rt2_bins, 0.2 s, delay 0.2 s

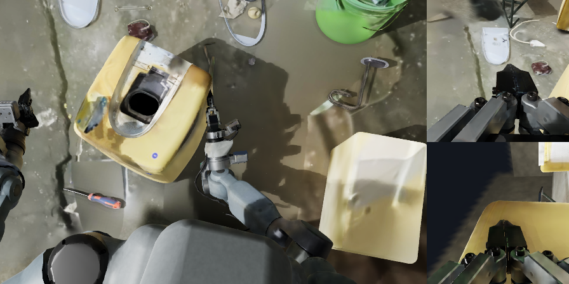R 500 125 287, 86 35 36, 33 14 -93, 0. L 337 568 433, 88 24 -42, 26 -97 0, 0. Camera 104 17 1443, 20 5 -98, 23 -97 0

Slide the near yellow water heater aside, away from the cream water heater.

0 133 127 123 131 122 141 217 128 128 128 128 128 128 255
